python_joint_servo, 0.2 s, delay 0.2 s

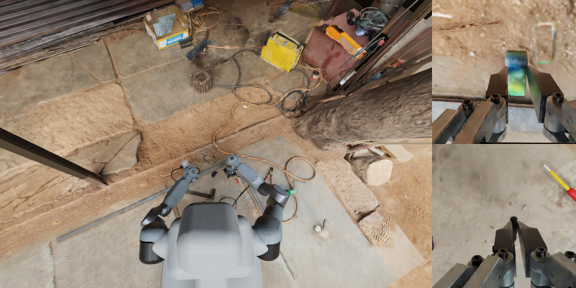R joints -27 64 -33 67 129 -26 69, 423 -140 36, -8 4 -100, -43 -90 0, 7. L joints 49 -73 6 -76 -82 23 -66, 469 180 39, 30 17 -94, 48 -87 0, 18. Camera 39 -10 1528, 41 -2 -91, -3 -100 1
right.servo_j([-0.479, 1.125, -0.578, 1.172, 2.259, -0.460, 1.206])
right.gripper.move(0.007)
left.servo_j([0.854, -1.275, 0.111, -1.325, -1.436, 0.410, -1.148])
left.gripper.move(0.018)

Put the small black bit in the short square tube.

right.servo_j([-0.524, 1.043, -0.617, 1.362, 2.160, -0.463, 1.131])
right.gripper.move(0.000)
left.servo_j([0.952, -1.189, 0.086, -1.451, -1.453, 0.405, -1.146])
left.gripper.move(0.000)
